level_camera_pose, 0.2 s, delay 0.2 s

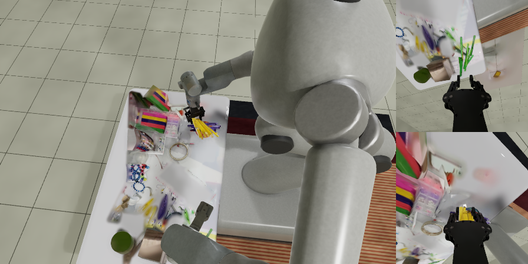R -7 1061 700, 7 100 2, 91 -7 40, 38. L -34 946 122, -2 99 10, 89 6 -46, 29. Camera 1100, 0 86 51, 100 0 0
R498765425507600502591493540038 L492736281498599510589506454029

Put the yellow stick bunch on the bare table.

R498760433504600503587495550000 L492736281498599510589507454029
